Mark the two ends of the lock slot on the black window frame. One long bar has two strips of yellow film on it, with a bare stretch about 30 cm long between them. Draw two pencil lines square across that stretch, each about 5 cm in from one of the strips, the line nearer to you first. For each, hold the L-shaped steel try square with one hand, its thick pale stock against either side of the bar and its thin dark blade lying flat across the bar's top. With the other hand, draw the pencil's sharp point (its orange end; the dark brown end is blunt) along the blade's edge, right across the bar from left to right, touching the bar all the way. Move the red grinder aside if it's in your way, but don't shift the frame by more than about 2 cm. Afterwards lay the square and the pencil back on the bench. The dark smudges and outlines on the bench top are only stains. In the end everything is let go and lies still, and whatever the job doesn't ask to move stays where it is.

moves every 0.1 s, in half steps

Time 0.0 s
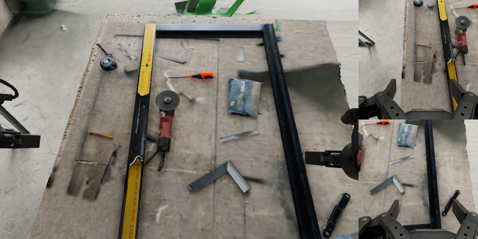C557 R590652321504589545600498495087 L411648331501588548600502493087

R489506508
R479514516498500500500
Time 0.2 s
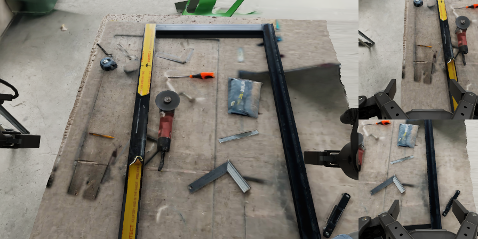C557 R589652321504589545600498495087 L411648331501588548600502493087

R453532541494500501500
R431546557490502502500
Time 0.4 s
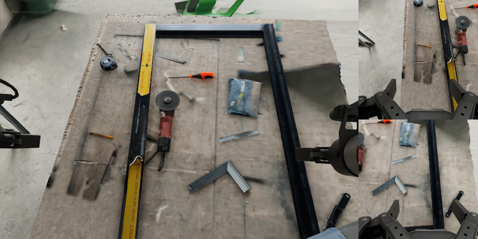C557 R584656325504590543600499495087 L411648331501588548600502493087

R408560576486502501500
R401564581486502501500
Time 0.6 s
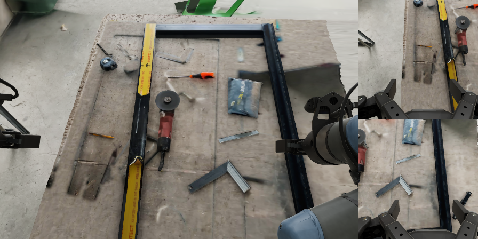C557 R575661332504592539600499494087 L411648331501588548600502493087

R396566586486500501500
R396566586488500502500
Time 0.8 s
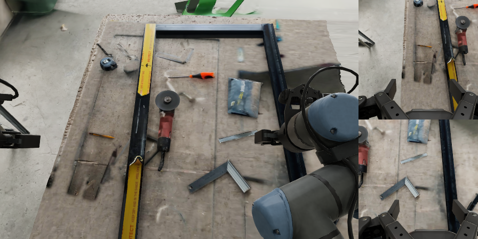C557 R566668340504594535600499494087 L411648331501588548600502493087

R396566586486500503500
R396566586486502503500
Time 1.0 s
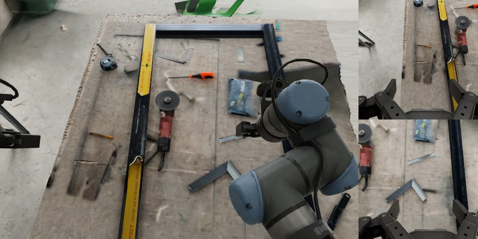C557 R556674348503595531600499494087 L411648331501588548600502493087

R394566587486502503500
R394566585488502502500
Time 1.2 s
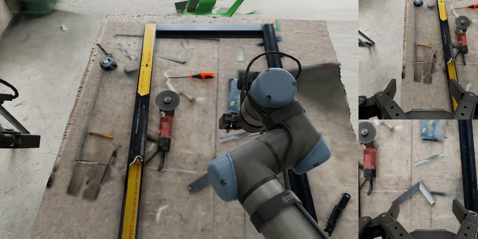C557 R547680356502596527600499493087 L411648331501588548600502493087

R394566585486500503500
R396568584486500501500
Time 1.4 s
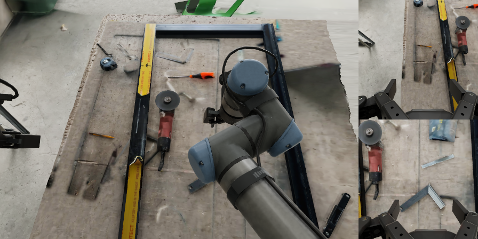C557 R537686364502597522600500493087 L411648331501588548600502493087

R394568587486502501500
R394568585486502501500
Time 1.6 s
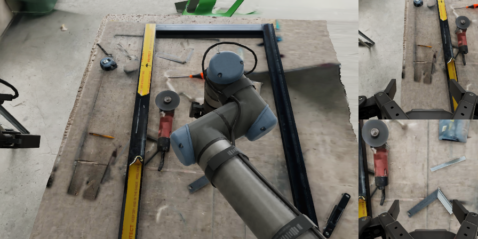C557 R527692372502598518600499492087 L411648331501588548600502493087

R396568584486502503500
R396568584486500503500
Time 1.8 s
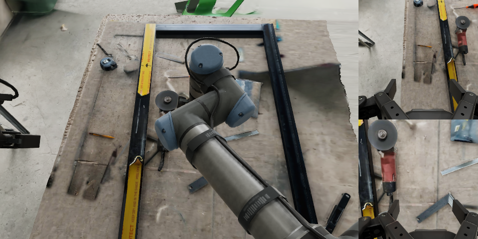C557 R518698380501599514600500492087 L411648331501588548600502493087

R396568586486502503500
R394568585486502501500
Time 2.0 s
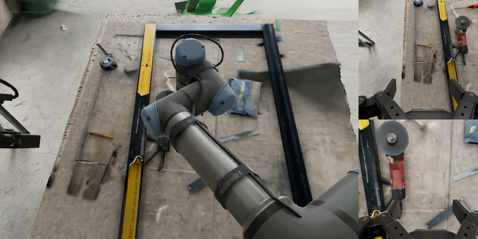C557 R508704388501600509600500491087 L411648331501588548600502493087

R396570584486502501500
R396572584486500501500
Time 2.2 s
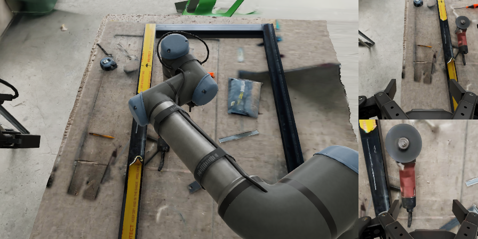C557 R498711395500600505600500491087 L411648331501588548600502493087

R417584568488500502500
R436594550492500501500
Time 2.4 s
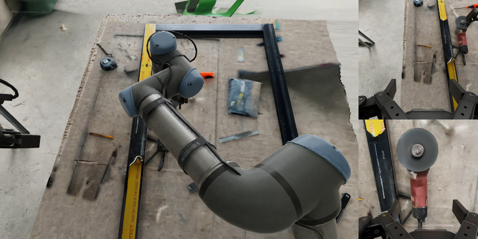C557 R491718402500600501600500491087 L411648331501588548600502493087

R469578522
R484556511
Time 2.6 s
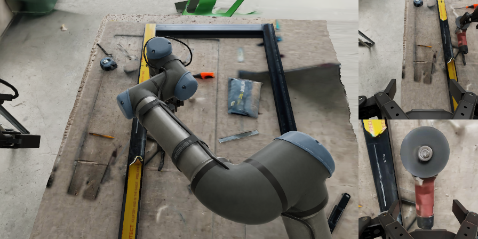C557 R488725404500600501600500491087 L411648331501588548600502493087

R498526500
R498514500
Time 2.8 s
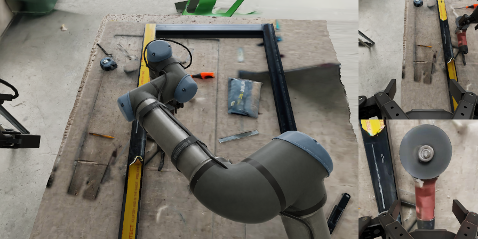C557 R488727404500600501600500491087 L411648331501588548600502493087

hold
hold
R500514500
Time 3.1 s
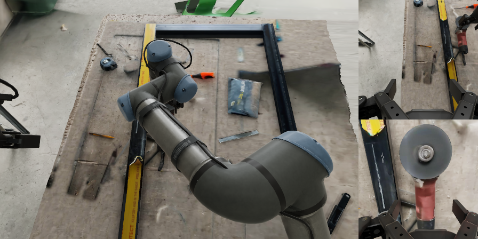C557 R488727404500600501600500491087 L411648331501588548600502493087

R502528500
R506560499498498500500
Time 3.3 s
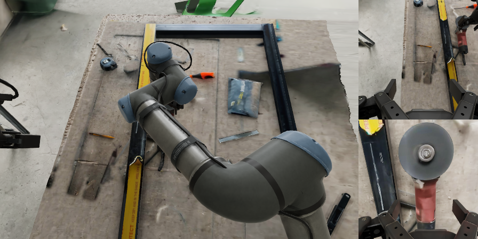C557 R488731404500600500600500491087 L411648331501588548600502493087

R508584499498496500500
R506592499
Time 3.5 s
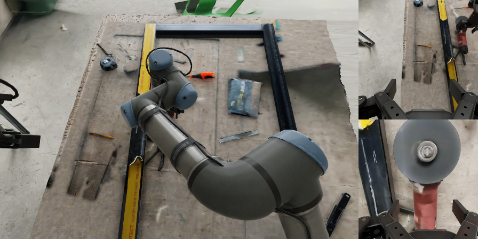C557 R489739404499600500600501492087 L411648331501588548600502493087

R504584499
R502560502
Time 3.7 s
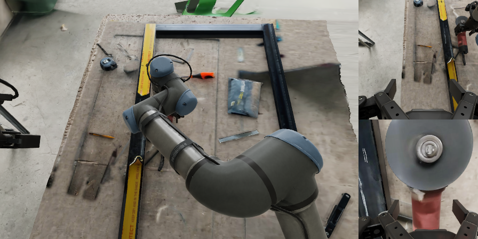C557 R489746404499600500600501493087 L411648331501588548600502493087

R502544500
R502520502
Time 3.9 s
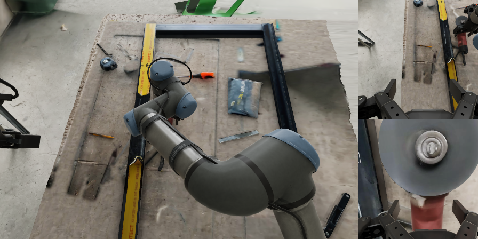C557 R489748404499600500600501493087 L411648331501588548600502493087

R502510500
hold
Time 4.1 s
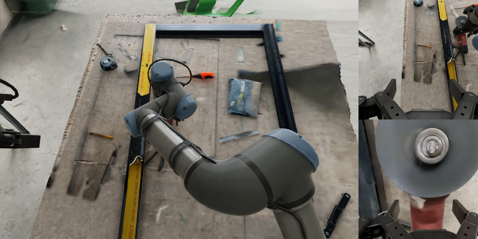C557 R489750404499600500600501493087 L411648331501588548600502493087

hold
hold
R502500502500500500460
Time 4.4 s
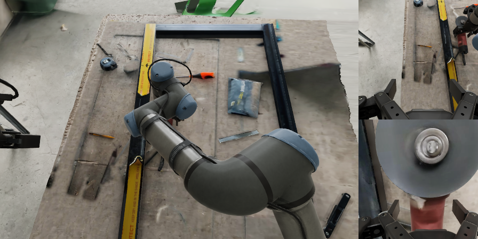C557 R489750404499600500600501493086 L411648331501588548600502493087

R502500500500500500460
R500500500500500500460
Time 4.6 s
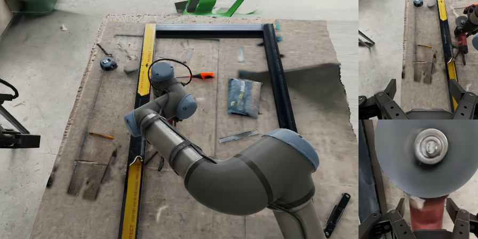C557 R489750404500600500600500493065 L411648331501588548600502493087

R500500500500500500460
R498500500500500500460
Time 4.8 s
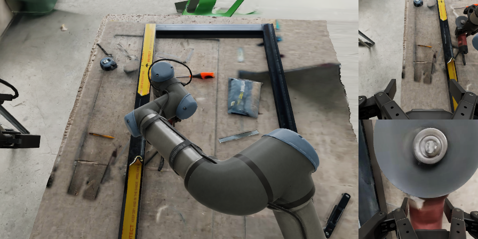C557 R489750404500600500600500493059 L411648331501588548600502493087

R500500500500500500460
R500500500500500500460
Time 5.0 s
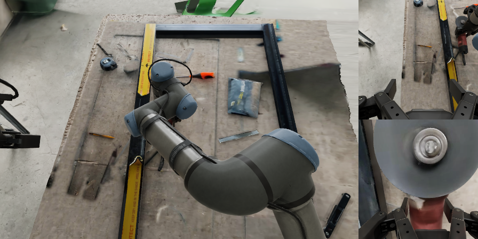C557 R489750404500600500600500493059 L411648331501588548600502493087

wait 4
R498490500
R500480500
R509456502
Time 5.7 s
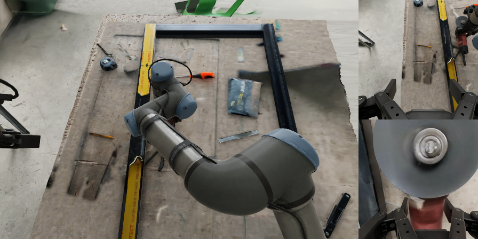C557 R489749403500600499600500493059 L411648331501588548600502493087

R514434508
R542438517
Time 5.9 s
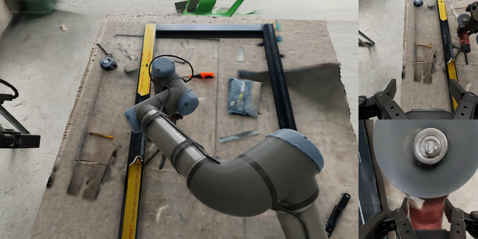C557 R491744404500600499600500493059 L411648331501588548600502493087

R565458521
R592478526
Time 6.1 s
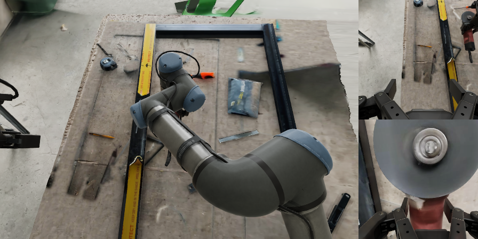C557 R498741405500600499600500493059 L411648331501588548600502493087

R601484528
R605490529
